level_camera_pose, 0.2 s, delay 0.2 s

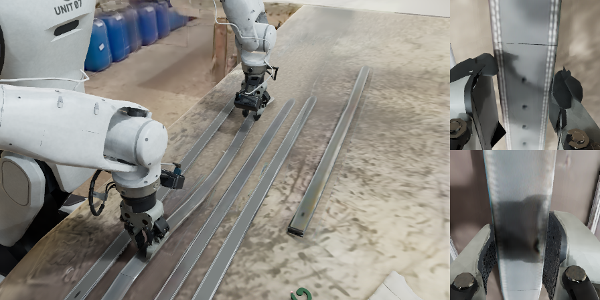R -150 565 522, 1 100 0, 91 -1 -43, 31. L 86 564 1067, 0 100 1, -93 0 37, 30. Camera 606, 0 55 84, 100 0 0
R462641380501600500591499457031 L521641517500600501407500537030

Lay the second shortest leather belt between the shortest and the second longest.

R462646380500600499590500457020 L522645517500600501407500537020
